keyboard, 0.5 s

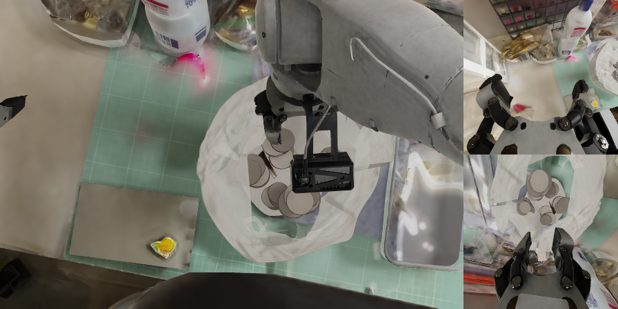R 80 916 201, 1 98 -21, -100 0 -7, 43. L -290 797 234, 35 56 75, 90 0 -43, 120. Camera 1030, 0 98 18, 100 0 0

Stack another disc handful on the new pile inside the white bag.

R> a12 f39 w4 i3 j4 z13
